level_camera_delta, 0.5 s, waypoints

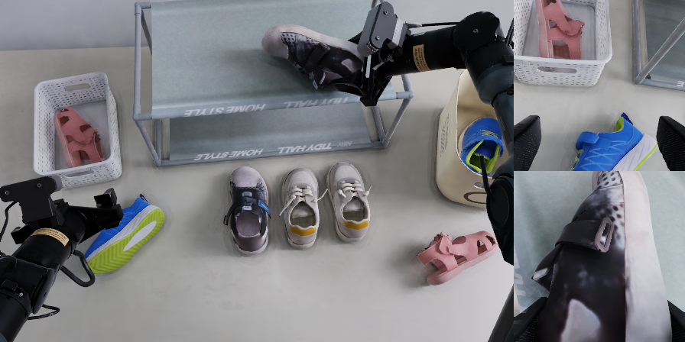R 146 632 496, -71 63 32, 33 -10 94, 71. L -282 695 271, -2 68 74, 97 -16 17, 87. Camera 855, 0 90 43, 100 0 0

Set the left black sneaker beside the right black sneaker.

R471457472491510505460 L500500500500501500501
